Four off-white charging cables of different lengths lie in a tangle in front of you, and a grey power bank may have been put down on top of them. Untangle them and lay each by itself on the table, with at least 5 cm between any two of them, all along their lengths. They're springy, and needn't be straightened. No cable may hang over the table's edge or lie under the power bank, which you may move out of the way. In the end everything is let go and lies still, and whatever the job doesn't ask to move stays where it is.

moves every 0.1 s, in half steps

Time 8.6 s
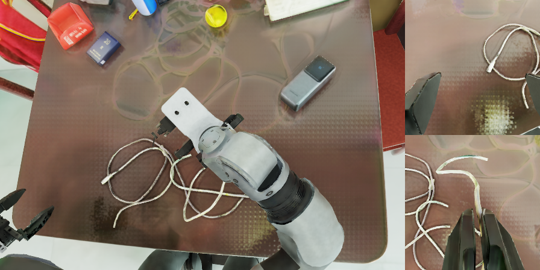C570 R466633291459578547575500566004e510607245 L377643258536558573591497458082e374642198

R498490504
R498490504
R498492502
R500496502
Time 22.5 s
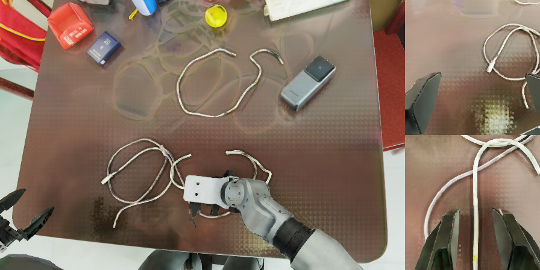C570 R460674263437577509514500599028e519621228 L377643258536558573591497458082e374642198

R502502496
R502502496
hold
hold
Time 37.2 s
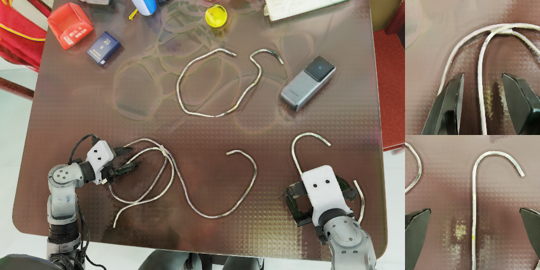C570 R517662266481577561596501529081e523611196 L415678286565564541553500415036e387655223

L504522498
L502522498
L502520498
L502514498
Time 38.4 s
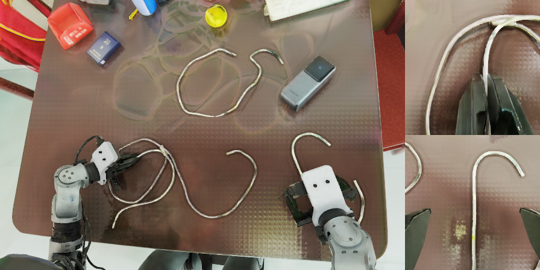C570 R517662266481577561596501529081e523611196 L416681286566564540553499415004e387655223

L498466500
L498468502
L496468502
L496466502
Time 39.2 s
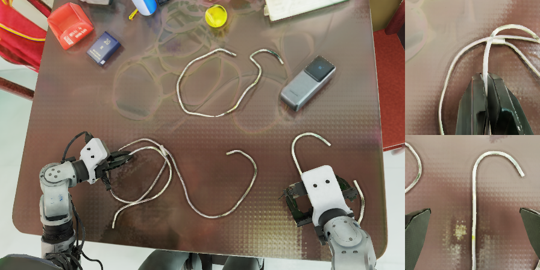C570 R517662266481577561596501529081e523611196 L415671286566564540553499415004e385653225

L494462502e479484511
L492464502502496500498e474482509
L494464502
L496462502502496496498
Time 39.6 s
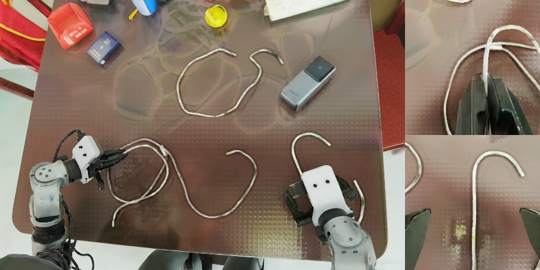C570 R517662266481577561596501529081e523611196 L415665286565564541554498416004e381650228

L492462502
L490460503
L488462505504496500497
L488462505504494500497
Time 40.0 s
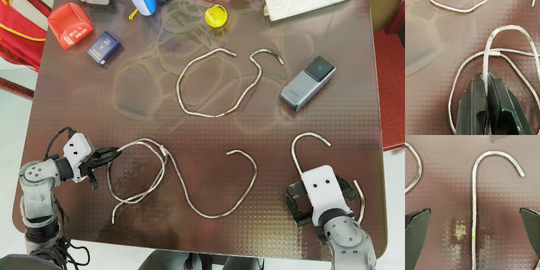C570 R517662266481577561596501529081e523611196 L414660286565563542555498417004e380649230

L486462503504494498498
L486462503504494498497e478476509
L484462505504494498497e476474507
L486462505504494498497
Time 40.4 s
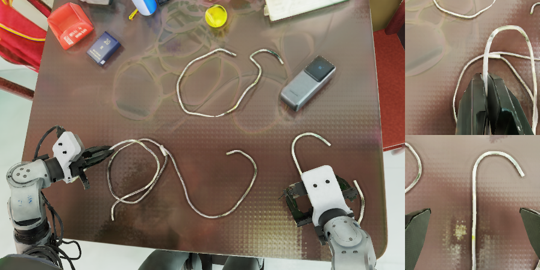C570 R517662266481577561596501529081e523611196 L412654286565562544557499418004e377645231

L486462505504494496497
L482462505504492498497
L486470505502494500497
L486470505502494500497
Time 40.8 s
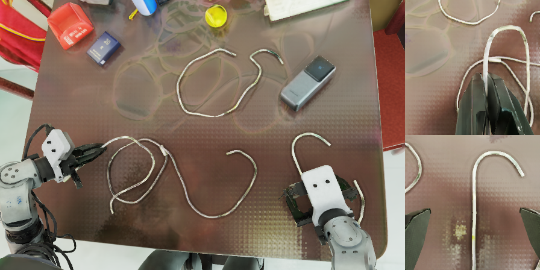C570 R517662266481577561596501529081e523611196 L410649286564561546559499419004e375643233

L484468505502494498497
L482464505504492498497
L482462505504492498497
L482462503504492498497e482472503
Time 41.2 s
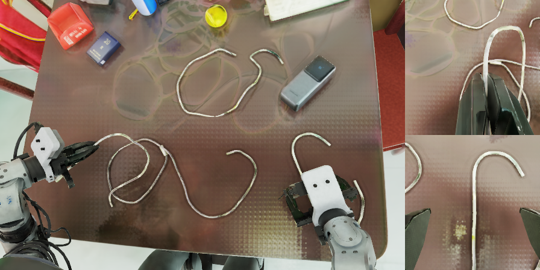C570 R517662266481577561596501529081e523611196 L408643286563560548562499421004e373640235

L482460503504494498497e480470503
L486470503504496498497
L486470507504494496497
L484468507504492498497
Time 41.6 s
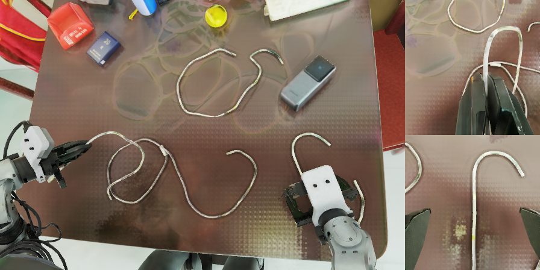C570 R517662266481577561596501529081e523611196 L407640286564559549562498422004e371636235

L480462507504492498497
L480462505502492498497
L482466505502492496497
L486476505502494498497
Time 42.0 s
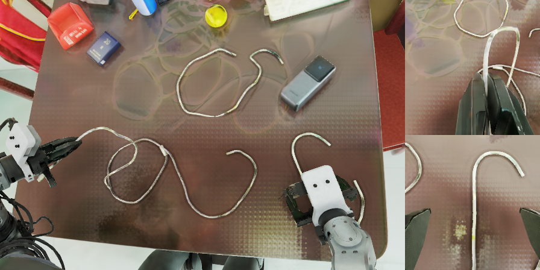C570 R517662266481577561596501529081e523611196 L405634287562558552565499424004e370632237

L490486503
L492490504
L494492504
L494492504
L494492504
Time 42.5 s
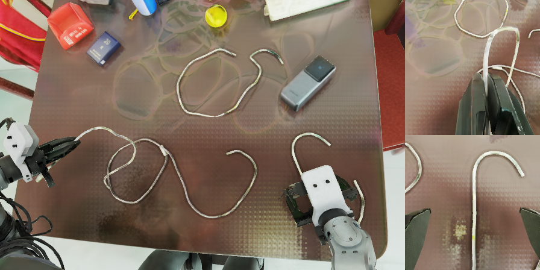C570 R517662266481577561596501529081e523611196 L404633287562558552565499424004e370632237

L494494504
L496496502
hold
hold
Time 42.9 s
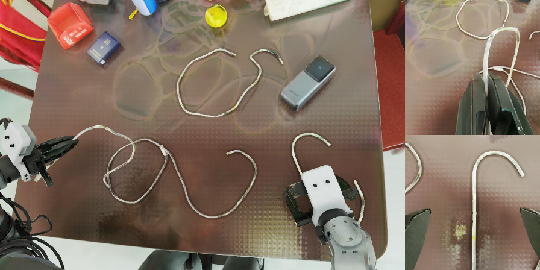C570 R517662266481577561596501529081e523611196 L404632287562558553566499425004e370632237

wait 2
L492500504500496500497e500500498
L473502516500488498497e496498494
L442506529498474498497e493496488
L410508541496464498497e489492485
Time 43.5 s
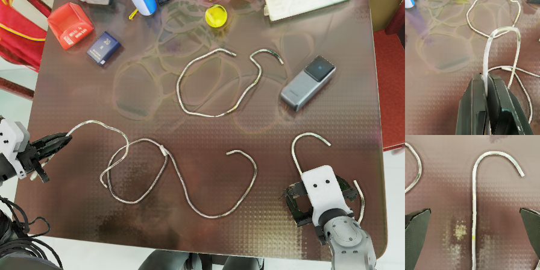C570 R517662266481577561596501529081e523611196 L398633290557558558573497431004e369631235

L382512544496454498497e487488483
L356516544496444500497e485484479
L340518533494440502497e485482477
L335518519494440504497e485480479
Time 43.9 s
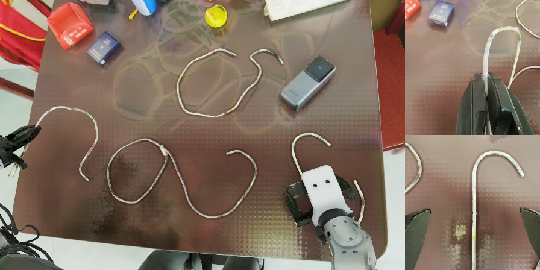C570 R517662266481577561596501529081e523611196 L374636296536561571591495458004e366628232

L338520505494442504497e487480481
L345520492496446506497e489482481
L367516485496454506497e491484482
L395510482498464506497e493486488
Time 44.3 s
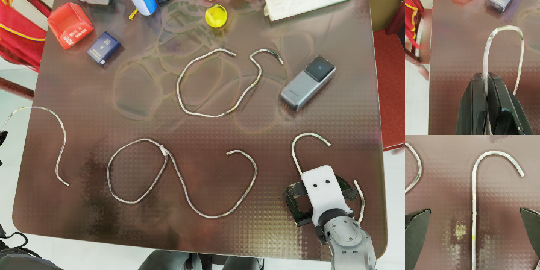C570 R517662266481577561596501529081e523611196 L349640295512564576599497488004e364626229

L431506486498476506497e496490492
L464502492500488504497e498496494
L486498497
L496498498
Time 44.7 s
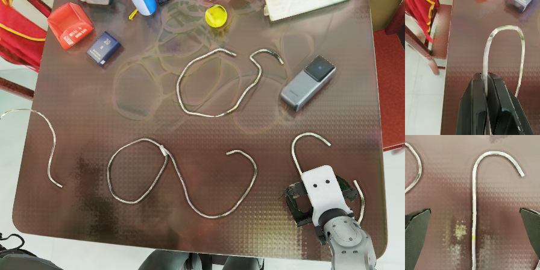C570 R517662266481577561596501529081e523611196 L343641294505565576600498495004e364625228

hold
hold
hold
hold
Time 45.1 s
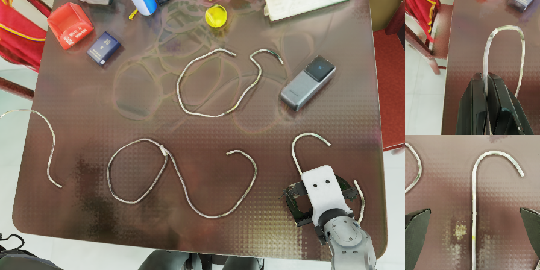C570 R517662266481577561596501529081e523611196 L342641294504565576600498496004e364625228

hold
hold
L500510500
L500522500
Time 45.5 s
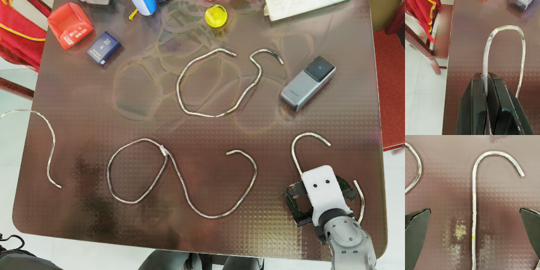C570 R517662266481577561596501529081e523611196 L342642294504565576600499496004e364625228

L500532500
L500536500
L498532500
L498530502
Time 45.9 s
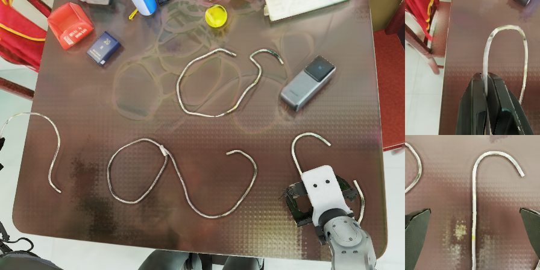C570 R517662266481577561596501529081e523611196 L343647294505565576600498495004e364629227

L498532500
L500536500
L498538498
L500536500
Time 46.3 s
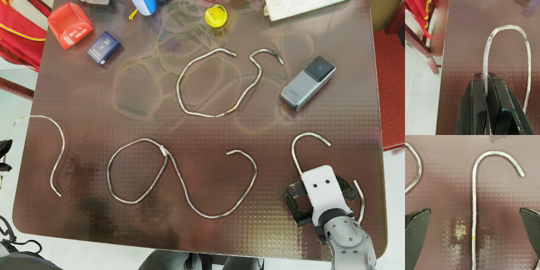C570 R517662266481577561596501529081e523611196 L343653294505564576600499495004e366632226

L498536500
L500538500
L498538498
L500540498
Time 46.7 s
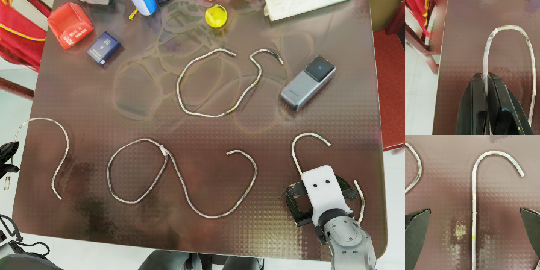C570 R517662266481577561596501529081e523611196 L342658294504564577600499496004e367635225

L500538498
L502540500
L502540500
L502542500
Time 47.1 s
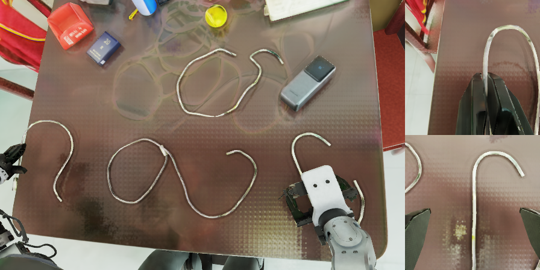C570 R517662266481577561596501529081e523611196 L342664294504564577600499496004e368638225

L502542498
L502542498
L502530498
L502530500
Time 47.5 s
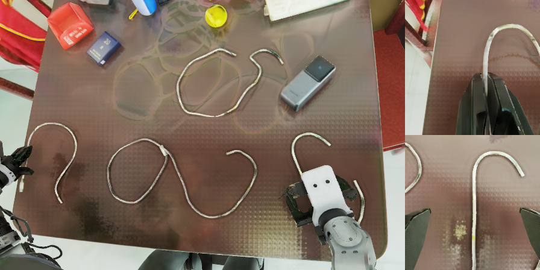C570 R517662266481577561596501529081e523611196 L342669294504564577600499496004e370640225

L504532500
L504540500
L504540502
L504540502
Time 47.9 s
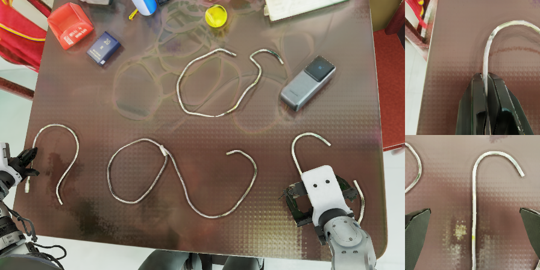C570 R517662266481577561596501529081e523611196 L342674293504564577600499496004e371641225

L506540500
L506534500
L506530502
L506530502
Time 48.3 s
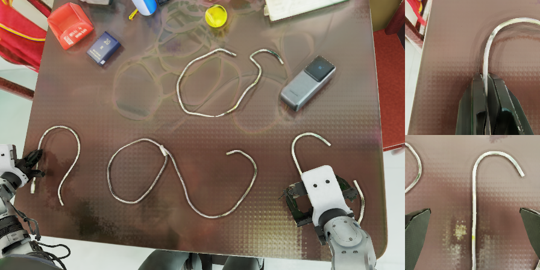C570 R517662266481577561596501529081e523611196 L342680293503564577600499496004e372642226

L506522502498502500522
L506514502498502500522
L506508502498502500516
L506506502
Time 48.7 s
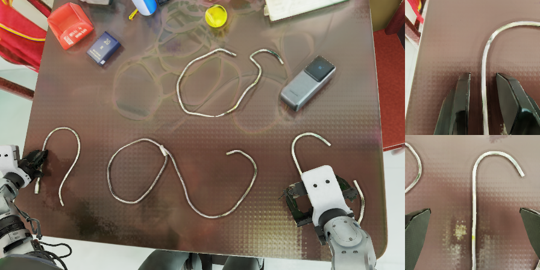C570 R517662266481577561596501529081e523611196 L342681293503564577600499496024e372643226

L506504502
L506504502
L506504502
L504492498
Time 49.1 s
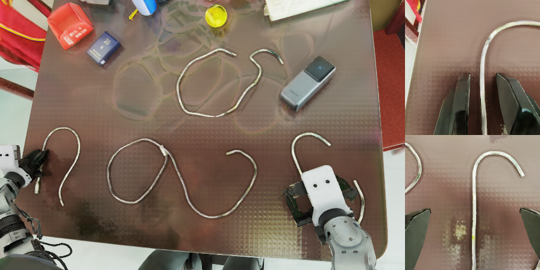C570 R517662266481577561596501529081e523611196 L342682293504564576600500496025e372643227

L504480496
L502468494
L500462494
L500466496
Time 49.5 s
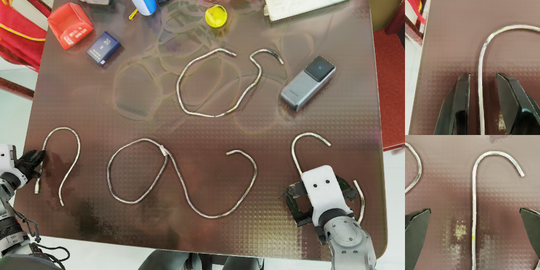C570 R517662266481577561596501529081e523611196 L342678292503566575600500496025e371642225

L500468496502500498540
L498466492502500498540
L497462490502500498540
L499462490502500498524
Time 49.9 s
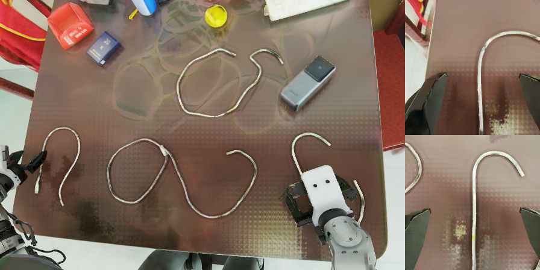C570 R517662266481577561596501529081e523611196 L342673291503566575600500496075e370641223

L499460490502500498512
L499466490
L499468486
L499468482
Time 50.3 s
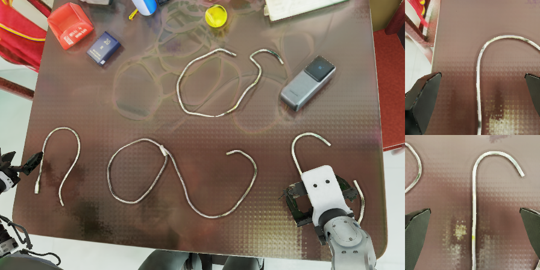C570 R517662266481577561596501529081e523611196 L342668289504566575600500496081e369640221

L499466480
L499474486
L500484494
L498490498
